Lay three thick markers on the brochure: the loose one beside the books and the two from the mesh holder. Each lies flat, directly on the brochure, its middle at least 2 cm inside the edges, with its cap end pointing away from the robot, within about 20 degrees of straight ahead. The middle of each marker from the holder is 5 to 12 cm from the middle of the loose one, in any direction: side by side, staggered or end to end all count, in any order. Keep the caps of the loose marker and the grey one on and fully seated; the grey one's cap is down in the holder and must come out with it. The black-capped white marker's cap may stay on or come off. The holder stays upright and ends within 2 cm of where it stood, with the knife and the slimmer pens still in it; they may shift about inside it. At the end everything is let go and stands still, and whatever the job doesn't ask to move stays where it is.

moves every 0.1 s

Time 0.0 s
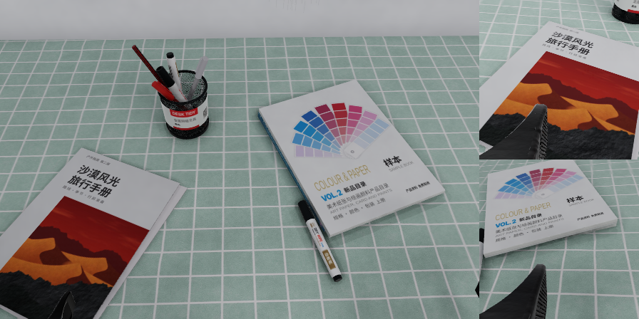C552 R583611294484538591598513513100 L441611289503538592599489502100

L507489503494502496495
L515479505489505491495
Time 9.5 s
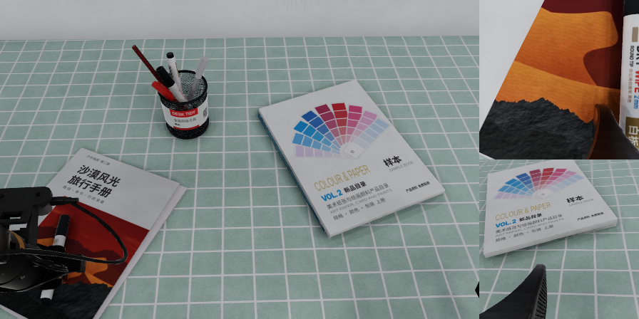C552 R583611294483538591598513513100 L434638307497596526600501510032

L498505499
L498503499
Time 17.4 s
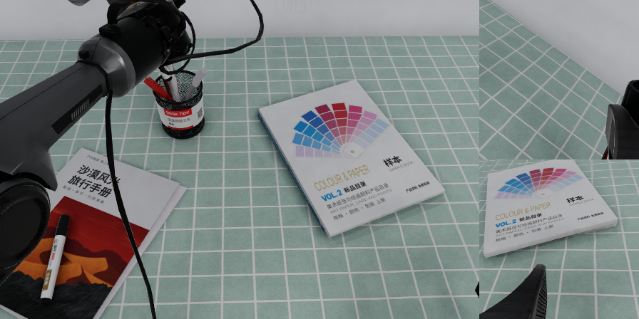C552 R583611294483538591598513513100 L460588389463547581577466555016

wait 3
L488491496498499502490
L475482491496498503490
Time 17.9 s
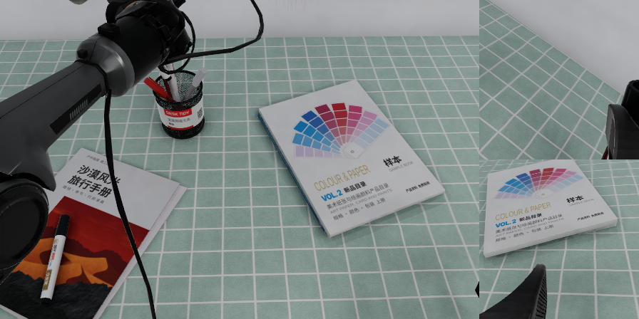C552 R583611294483538591598513513100 L459586389464547581578468554016

L455478480491497506490
L437478471486496508490
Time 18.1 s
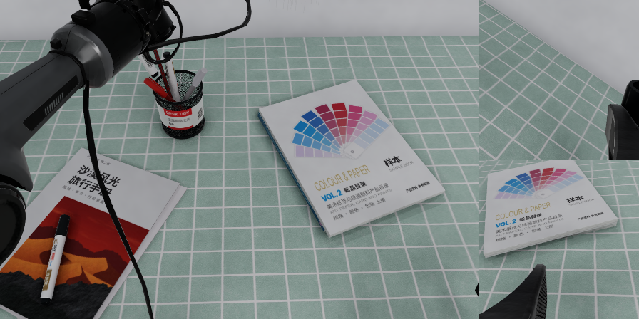C552 R583611294483538591598513513100 L453582386462549579579472555016

L430495460478496510490
L431511454473498510490
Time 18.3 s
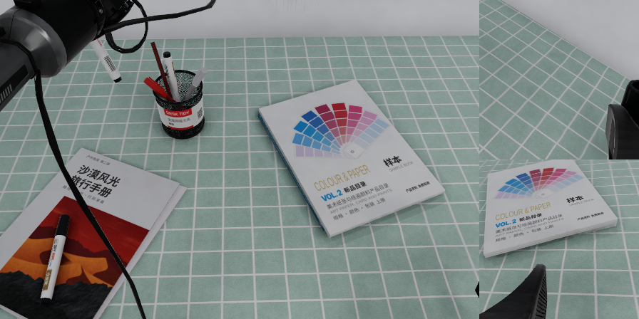C552 R583611294483538591598513513100 L441579379458555572579483559016

L440532450467501509490
L448545450464503507490
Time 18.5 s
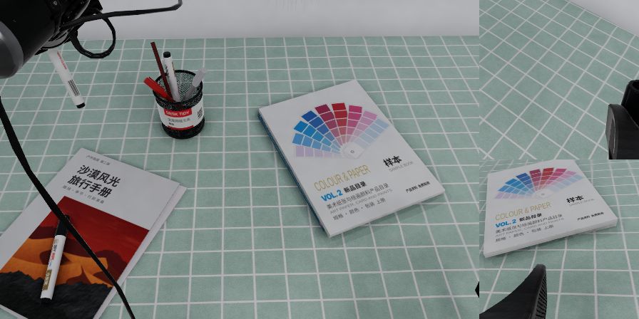C552 R583611294483538591598513513100 L431584371455565561580498561016

L457555449462506504490
L463560449462507501490
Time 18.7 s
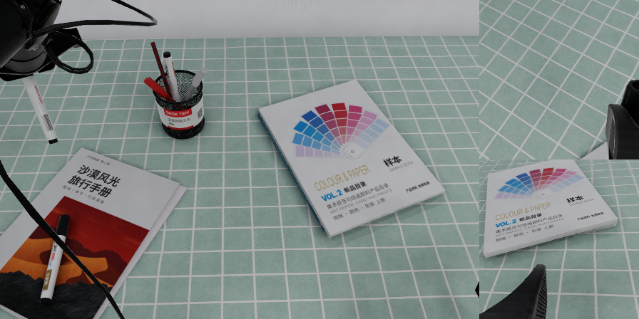C552 R583611294483538591598513513100 L424593363455576548582512556016

L471564448462509497490
L476565448462510494490
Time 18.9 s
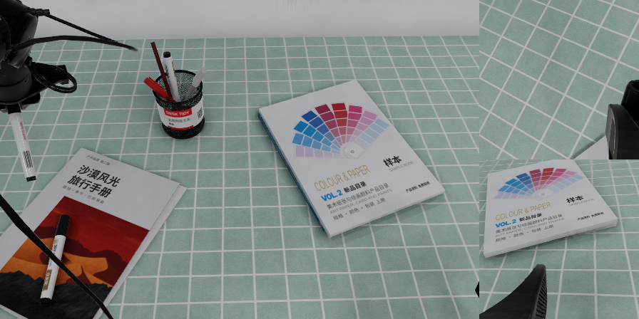C552 R583611294483538591598513513100 L420600357458583537584521550016

L482565446462512489490
L487567444462514485490
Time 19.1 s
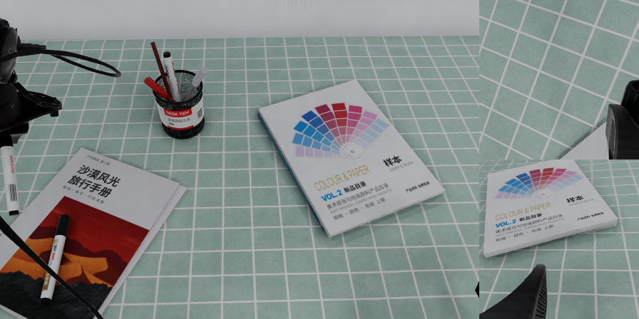C552 R583611294483538591598513513100 L416611346466592519589525538016

L494565441464516479490
L500561438466517474490
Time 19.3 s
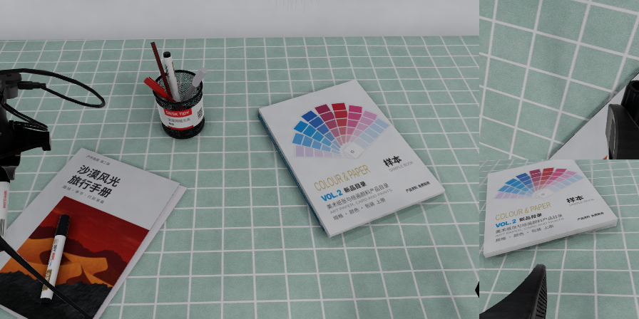C552 R583611294483538591598513513100 L414619339474596507593523528016

L505550450475514475490
L508542462482511479490
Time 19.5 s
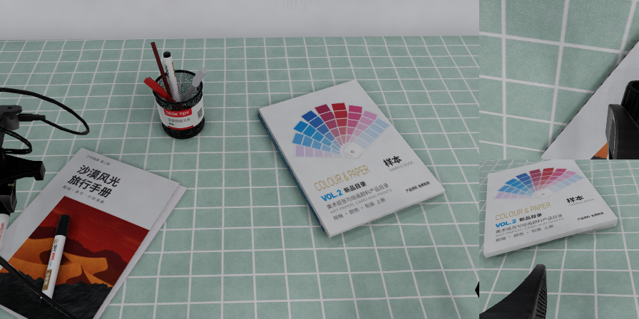C552 R583611294483538591598513513100 L414627330488599493598513515016

L507533479490505487490
L504527489495502493490
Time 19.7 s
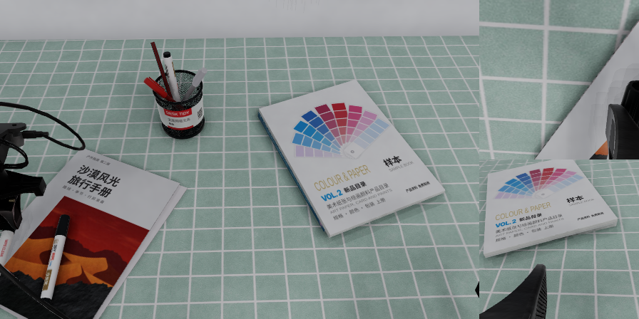C552 R583611294483538591598513513100 L415633325497599487599505510016

L502519495497499496490
L501513498498499498490
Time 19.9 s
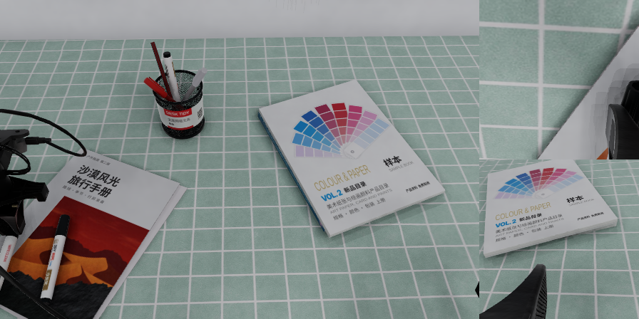C552 R583611294483538591598513513100 L416635325497599486599504509016

L501509498498499498517
L501507497498499498517
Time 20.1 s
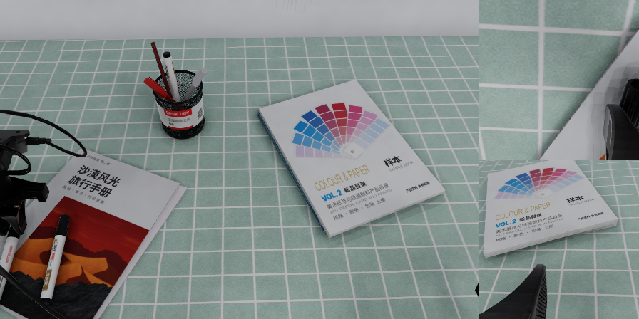C552 R583611294483538591598513513100 L415635325497599486599504509025

L501507497498499498513
L501507497498498498500
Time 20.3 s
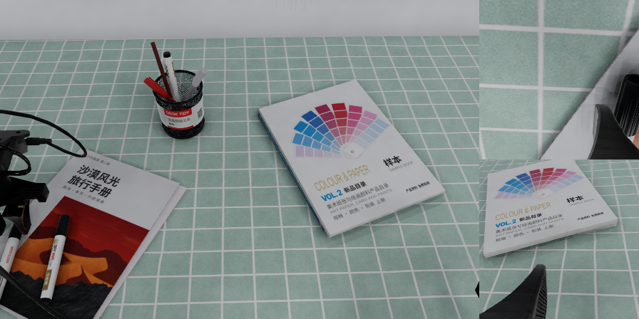C552 R583611294483538591598513513100 L416635325498599486600504509031

L501507497498498498500
L501506498
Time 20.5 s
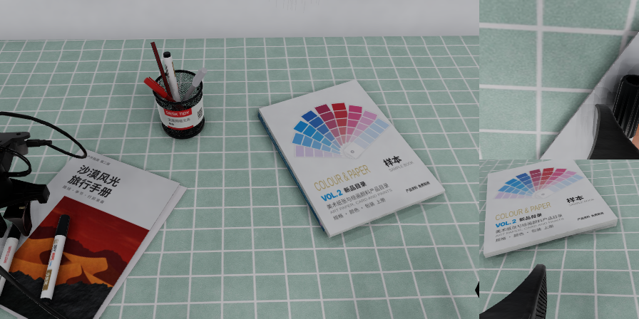C552 R583611294483538591598513513100 L416636324499599485599503510031

L500503498
L500501499
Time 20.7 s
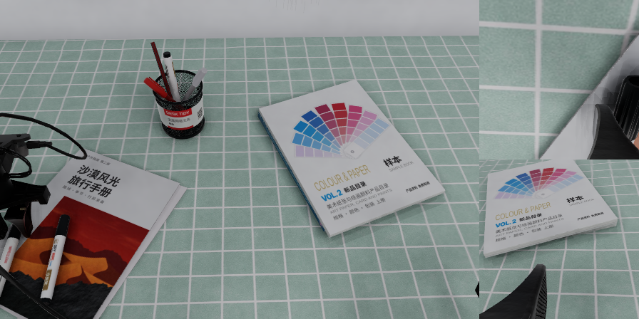C552 R583611294483538591598513513100 L416637324499599485599502511031

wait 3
L500489501503500501500
L500477503507500503500
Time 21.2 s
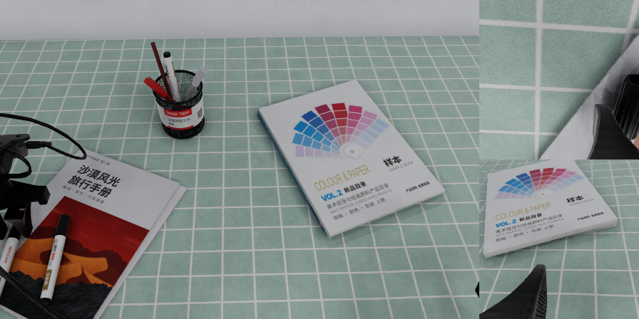C552 R583611294483538591598513513100 L416636324499599485599502511031

L503462515513499509500
L505452527517497514500
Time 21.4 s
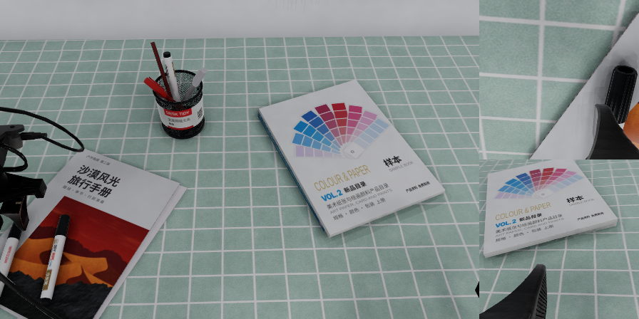C552 R583611294483538591598513513100 L416631326496600492599505512031

L514451544521495519500
L520453558524493522500
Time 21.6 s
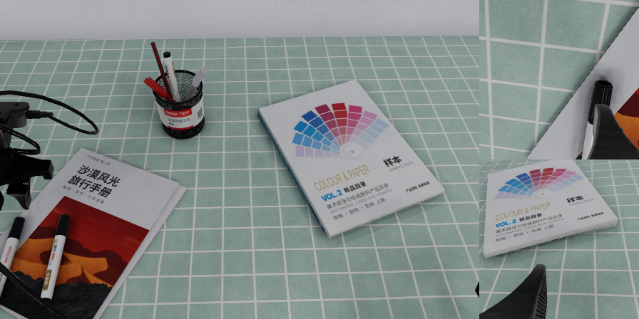C552 R583611294483538591598513513100 L419624333485599501598515516031

L530458564526492520500
L536462565528492517500
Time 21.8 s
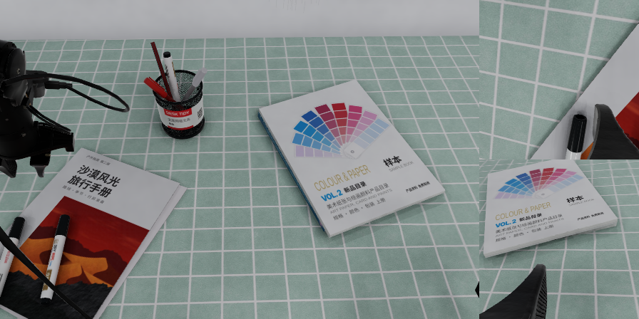C552 R583611294483538591598513513100 L424618343473595514595523522031

L543469561528493513495
L548472558528494510495
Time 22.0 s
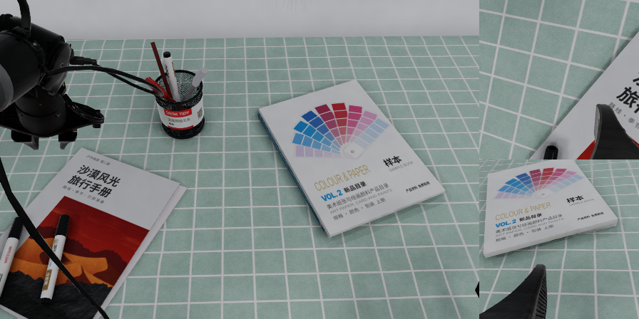C552 R583611294483538591598513513100 L431614353465590526592527529029

L554472553528496506500
L559471549528497503500
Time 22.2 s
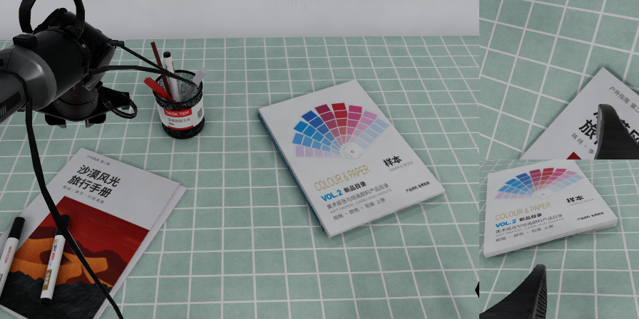C552 R583611294483538591598513513100 L438612359462586535591527533027

L563469542529498499500
L566467537529499497500
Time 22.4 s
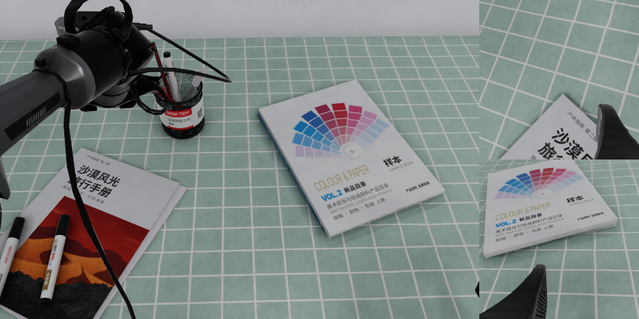C552 R583611294483538591598513513100 L451608368461578549590521539027

L568465531528500494500
L569463527528501492500
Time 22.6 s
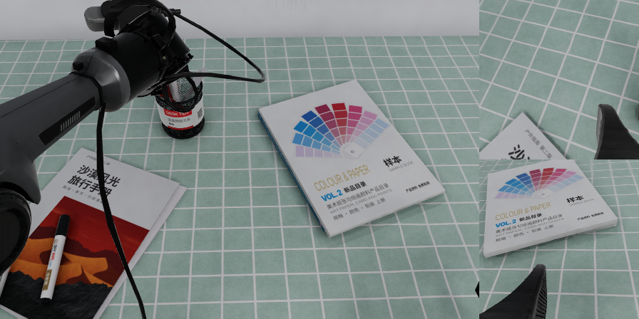C552 R583611294483538591598513513100 L462604372463571560590512541027

L556470524524501492500
L544478523520502493500
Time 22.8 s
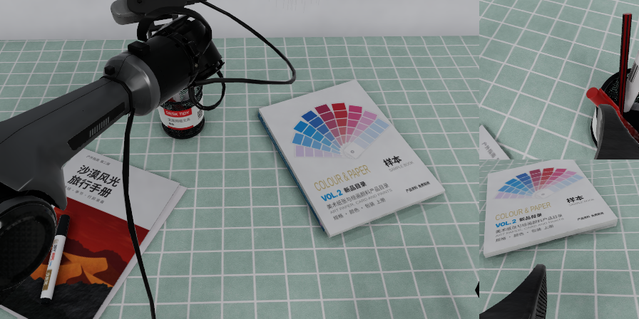C552 R583611294483538591598513513100 L471600376467565569591503541027

L522494525513501496500
L506505527508501498500
